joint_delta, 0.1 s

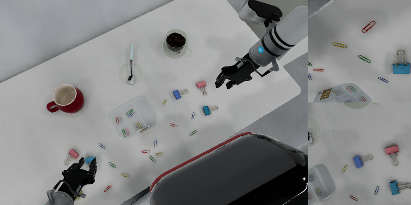R joints 6 88 -73 -114 73 111 52, 232 -270 187, 8 34 -94, -49 -80 -33, 30. L joints -2 -67 145 108 -43 -11 167, 272 182 105, 47 -52 -71, 62 77 -15, 30. Camera 124 46 806, 27 -18 -95, -55 -83 0

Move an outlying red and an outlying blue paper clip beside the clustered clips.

R541518454532480507558499 L464512524520514449517499
